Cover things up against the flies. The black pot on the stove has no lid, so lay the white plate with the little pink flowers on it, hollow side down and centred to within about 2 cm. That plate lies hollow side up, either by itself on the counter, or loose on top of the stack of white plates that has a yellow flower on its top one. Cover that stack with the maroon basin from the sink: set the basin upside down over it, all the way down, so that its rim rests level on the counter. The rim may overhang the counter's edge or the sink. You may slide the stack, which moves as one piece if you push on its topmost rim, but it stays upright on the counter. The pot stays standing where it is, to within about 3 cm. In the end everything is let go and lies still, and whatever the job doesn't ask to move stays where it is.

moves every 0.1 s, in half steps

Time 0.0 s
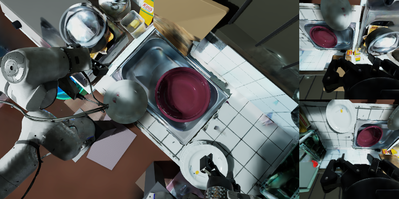C584 R562676210533587537426500567089e474633086 L451678309531588536425500566088e362634188

L519520490497528510495
L537538481494558523495
L554556472490582534491
L564562470486594538495
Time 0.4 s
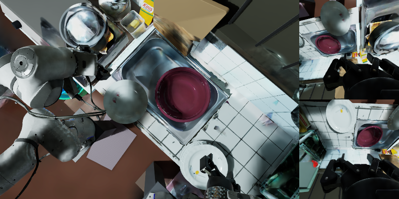C584 R562676210533587537426500567089e474633086 L454682306531590530440495580082e360632192

L566560474487598541491
L565556478487598544495
L564556480487600544490
L561556480487600544495
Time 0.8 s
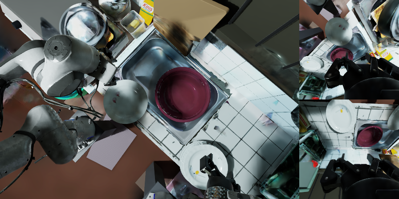C584 R562676210533587537426500567089e474633086 L465694299521597509493493599070e362620213

L559558476487600544491
L556562471487600544495
L554564464487600544492
L553566458487600541495
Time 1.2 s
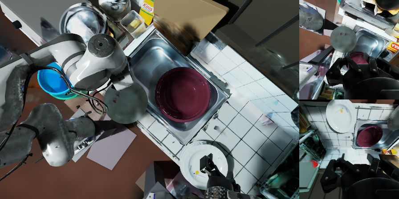C584 R562676210533587537426500567089e474633086 L473704292503600496542502591060e375611229

L551568451485602540492
L549570447485602540495
L547572440485602540492
L545574436485602540495
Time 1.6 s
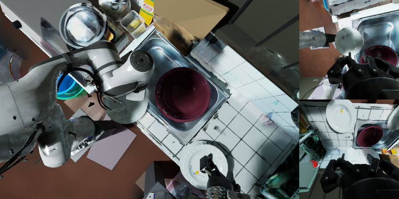C584 R562676210533587537426500567089e474633086 L481716282483598493580518558050e392607238

L545576431484600541492
L546576429485600543495
L545578428490598546493
L543578429493596549500
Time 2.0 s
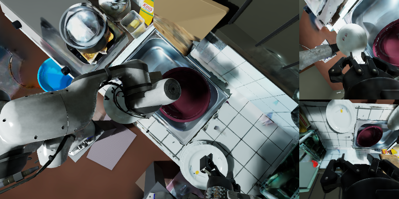C584 R562676210533587537426500567089e474633086 L486729269462593500592537512040e412607239

L542578428501590555494
L540578427507586558500
L540578427513582563494
L540578427519580565500
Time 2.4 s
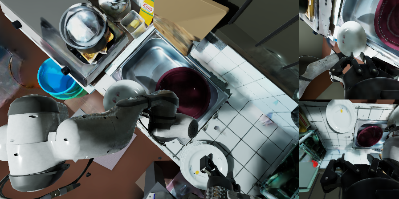C584 R562676210533587537426500567089e474633086 L490742256444579523576561476034e435613235

L534582440521570562495
L531586453522560558500
L520590483522544549500
L510592506522532542500
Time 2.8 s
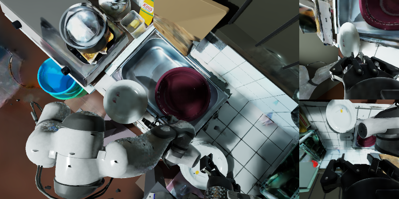C584 R562676210533587537426500567089e474633086 L492756248436559549548580465031e455626226

L509562518515518528500
L512530517512508517500
L515500513506504508500
L516480508505502504500
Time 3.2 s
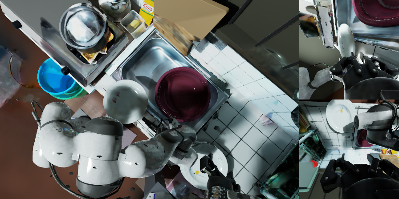C584 R562676210533587537426500567089e474633086 L491765249434551555539586467031e464635223

L515474507
L510476506
L506482505
L503490503
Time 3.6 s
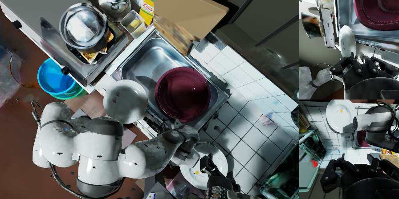C584 R562676210533587537426500567089e474633086 L493763250434550556539587468031e464635223

L499494502
L497496500
hold
hold
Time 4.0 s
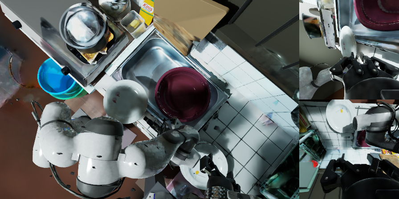C584 R562676210533587537426500567089e474633086 L493762250434550556538587468031e464635223

hold
hold
L496500499
L496500499
L496500499
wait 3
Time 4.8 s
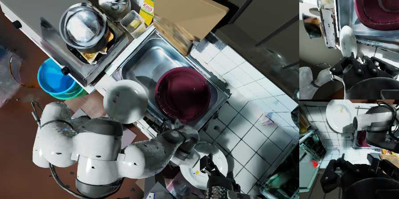C584 R562676210533587537426500567089e474633086 L493761250434549556538587468031e464635223

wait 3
L496510505
L491516508
L487524513
L487528515
L491528514
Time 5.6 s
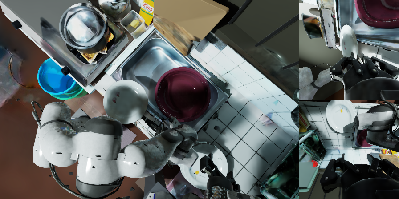C584 R562676210533587537426500567089e474633086 L490763251433549556536587468031e464635224

L493528512
L495528512
L498528509
L498526509
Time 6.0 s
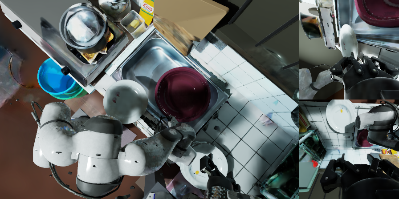C584 R562676210533587537426500567089e474633086 L489764252433549556536587467031e464635224

L499526507
L499526510
L499526510
L501524508
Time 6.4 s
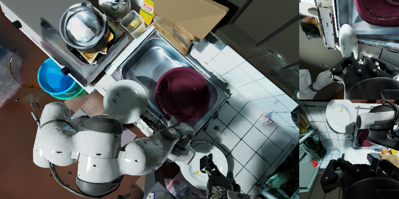C584 R562676210533587537426500567089e474633086 L488765253433549556536587467031e464635225

L503524505
L505522504
L507520504
L507520504
L507520504
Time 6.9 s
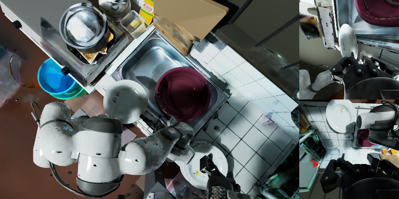C584 R562676210533587537426500567089e474633086 L488766253434549556537587467031e464635225

L505518504
L503514505
L503508503
L504502501
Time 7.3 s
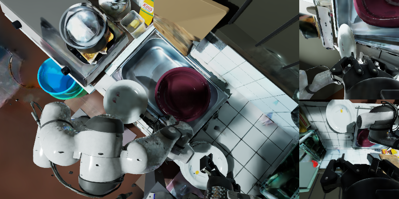C584 R562676210533587537426500567089e474633086 L488768254434550556538587468031e465636225

L506500499
L506500499
hold
hold
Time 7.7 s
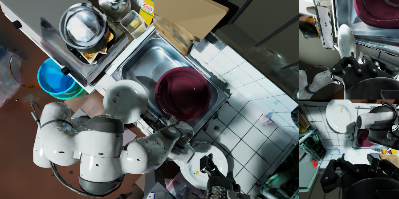C584 R562676210533587537426500567089e474633086 L488768254434550556538587468031e465636225

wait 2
L496500502
L491500505
L485500511
L479500516
L473500519
L472500518
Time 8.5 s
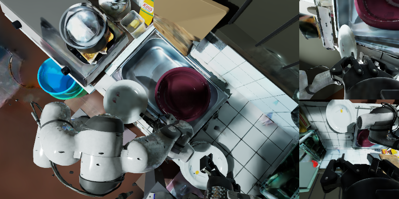C584 R562676210533587537426500567089e474633086 L487768256433549556538587469031e465636225

L473500514
L474502512
L473502511
L475502508
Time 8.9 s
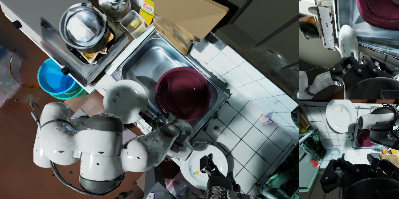C584 R562676210533587537426500567089e474633086 L486768257433548557537588469031e465636226

L478502505
L482502503495502496491
L483504502495502496491
L483504502497500497483
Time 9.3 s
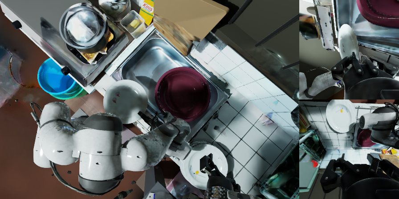C584 R562676210533587537426500567089e474633086 L484769258434549557537587468020e464635226

L490500499498500499489
L496500499498500499481
L500496500500500500489
L500496500500500500491
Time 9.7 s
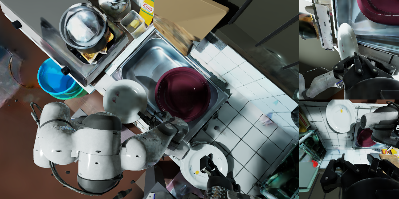C584 R562676210533587537426500567089e474633086 L483770258434550556538586467008e464634227

L501496498500500500491
L501496498500500500491
L501496498
L503496497
L503496497
L503496497
L503496497
L503496497
L503496497
L503498497
L503498497
hold
L506464499
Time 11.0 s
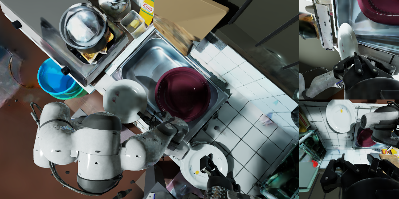C584 R562676210533587537426500567089e474633086 L483769258434550556538587468008e463633227

L507432501
L509402502
L510384503497498500493
L513374513495486493495
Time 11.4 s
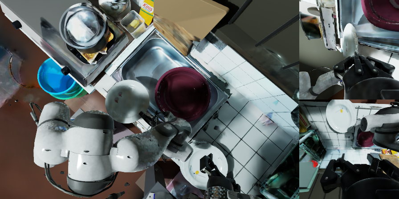C584 R562676210533587537426500567089e474633086 L487759258436552556541585467005e458628228

L508364525495472491495
L511354540491450482495
L516350552488434477495
L525350557486424473495
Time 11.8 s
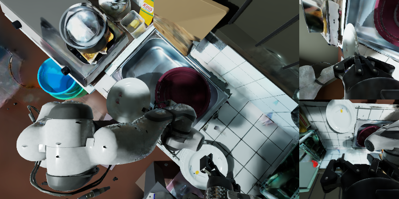C584 R562676210533587537426500567089e474633086 L491741263432563538558577475005e447620234

L529352558486422470495
L531364550490420468495
L532374543493420468495
L531388534500418469495
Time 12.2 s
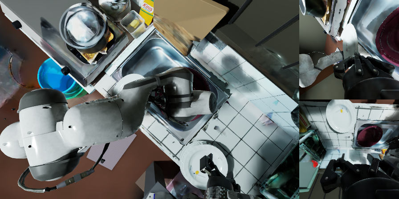C584 R562676210533587537426500567089e474633086 L497723273439579508579562498005e437614241

L530398530504418470495
L526410525510416469495
L523420522514414470495
L525428520518414469495
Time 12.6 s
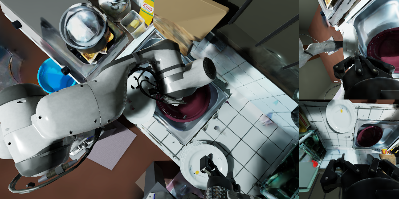C584 R562676210533587537426500567089e474633086 L502711279455589490582546534005e428611243

L527434520521412465495
L525440520525414466495
L519446518527414468495
L514450514530414470495
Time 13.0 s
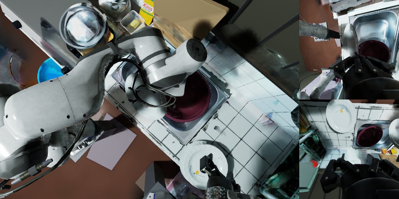C584 R562676210533587537426500567089e474633086 L507702285476597489567524571005e418608242

L511454512531416472495
L505458512537418474495
L503460515542420478495
L500464516548422483495
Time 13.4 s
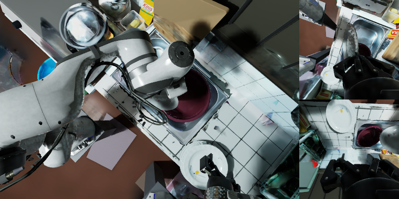C584 R562676210533587537426500567089e474633086 L509696288491600502535501594005e407606239

L497466516550424487495
L497470516555424491495
L497472519556426495495
L496474520559430497495
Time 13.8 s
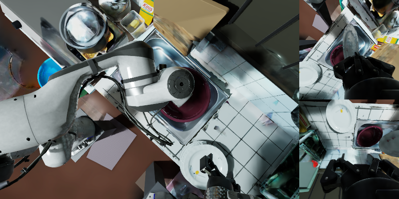C584 R562676210533587537426500567089e474633086 L508692289489596526499473596005e403606235

L494474523558434502495
L485474524559438507495
L483474527561442512495
L484472531561448517495
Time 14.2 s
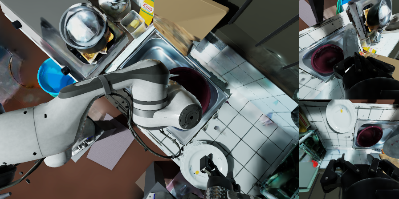C584 R562676210533587537426500567089e474633086 L504689291476584549475446580005e406606234

L487472534561454520495
L487472534562460526495
L486472535561464530495
L482472534561470536495
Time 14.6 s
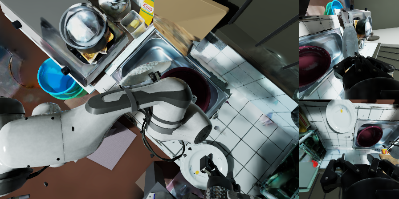C584 R562676210533587537426500567089e474633086 L500687294459565564470425558005e414607234

L480472533562474538495
L478470529562478541495
L478468526562480541495
L475468524564480543495
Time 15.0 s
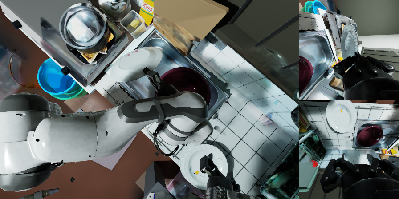C584 R562676210533587537426500567089e474633086 L493684300441532574484405528005e428610237

L472468524564480543495
L461472528561484543495
L451474534559486541495
L426480545556490542495
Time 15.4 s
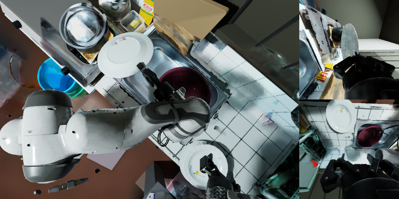C584 R562676210533587537426500567089e474633086 L486683305433500574502400501005e438614240

L404482553555494540495
L386488561549498538495
L375490565543502536495
L373496571537504531495
